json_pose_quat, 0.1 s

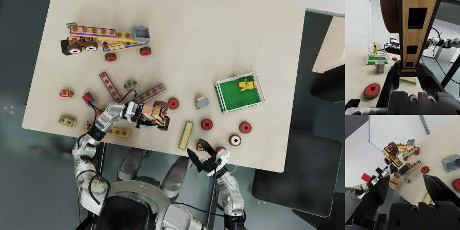R 232 -145 198, 59 80 -14, 54 -52 -66, 71. L 292 12 166, 6 -98 19, -97 -1 23, 31. Camera 268 -50 935, 7 1 -100, 25 -97 0
{"right": {"position": [0.232, -0.145, 0.198], "rotation": [0.485, -0.752, -0.077, -0.440], "gripper": 0.071}, "left": {"position": [0.292, 0.012, 0.166], "rotation": [0.592, 0.512, -0.378, 0.495], "gripper": 0.031}}

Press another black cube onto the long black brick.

{"right": {"position": [0.222, -0.160, 0.203], "rotation": [0.429, -0.778, -0.081, -0.451], "gripper": 0.072}, "left": {"rotation": [0.591, 0.512, -0.378, 0.495], "gripper": 0.000}}
